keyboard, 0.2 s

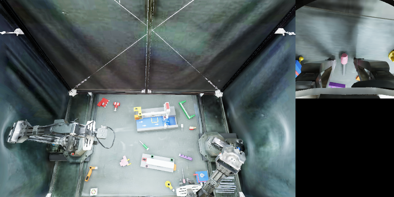R 272 1206 -7, -4 89 45, -100 0 -9, 34. L -255 966 205, 30 95 -1, 0 0 100, 29. Camera 1219, 3 90 43, 100 -3 0

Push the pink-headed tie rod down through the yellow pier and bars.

R> x34 L> x1
